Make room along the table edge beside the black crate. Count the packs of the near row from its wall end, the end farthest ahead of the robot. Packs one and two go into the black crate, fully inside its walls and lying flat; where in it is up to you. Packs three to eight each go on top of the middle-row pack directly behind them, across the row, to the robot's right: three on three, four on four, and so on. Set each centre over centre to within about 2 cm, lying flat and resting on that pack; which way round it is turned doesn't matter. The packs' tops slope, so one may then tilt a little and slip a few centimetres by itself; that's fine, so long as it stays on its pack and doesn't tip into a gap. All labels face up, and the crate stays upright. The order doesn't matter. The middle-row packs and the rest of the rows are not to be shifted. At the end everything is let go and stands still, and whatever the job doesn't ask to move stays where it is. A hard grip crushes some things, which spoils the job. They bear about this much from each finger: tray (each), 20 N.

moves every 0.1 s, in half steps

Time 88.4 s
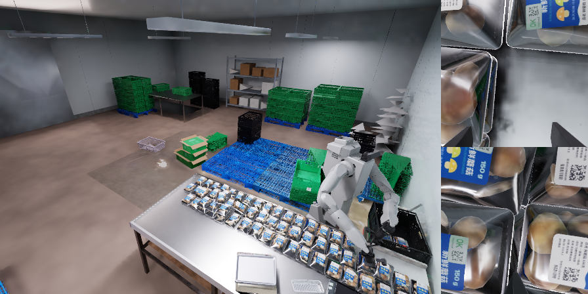C527 R796900507543590499458519411000e724814597 L827900560457591500544521587053e914851648 E500562

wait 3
B497497497
B493494494
B489492492
B486489491
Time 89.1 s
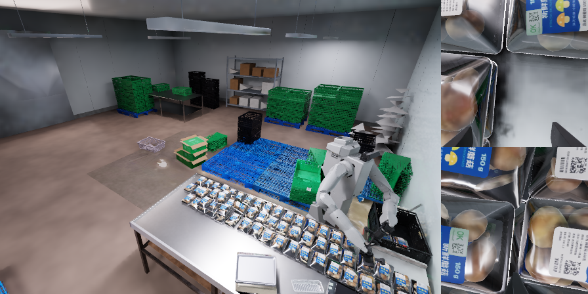C527 R794900508543590499457519412000e722814599 L824900561458591500545520587053e912851648 E500562

B485488491
B485488491
B485487491
B485488491
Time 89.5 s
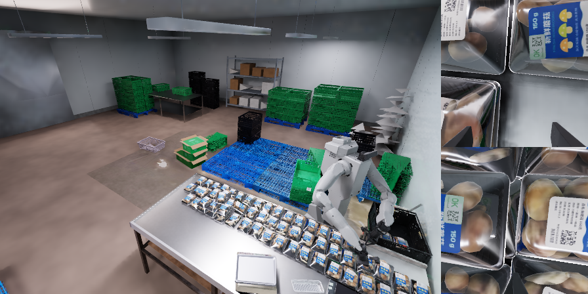C527 R785900511543590498456519413000e716814603 L817900563458591501546520586053e907851648 E500562

B484488491
B484488491
B484487491
B484487490
